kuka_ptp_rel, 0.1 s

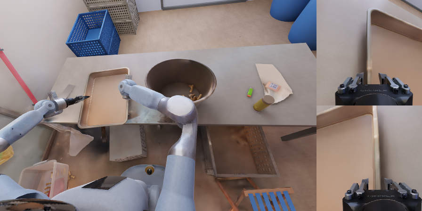R joints -156 -82 108 63 147 -21 41, 650 140 570, 38 37 -85, 11 -93 -35, 36. L joints 150 21 -92 -69 -121 24 7, 635 477 564, 65 -24 -72, 11 -91 40, 36. Camera 155 -218 1380, 44 13 -89, 5 -99 -12

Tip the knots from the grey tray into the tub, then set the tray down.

R: PTP_REL {A1 0.09, A2 -0.08, A3 0.08, A4 0.06, A5 0.03, A6 0.08, A7 0.09}
R: GRIP(37.1)
L: PTP_REL {A1 -0.15, A2 -0.17, A3 0.00, A4 -0.18, A5 0.05, A6 0.08, A7 -0.06}
L: GRIP(37.0)
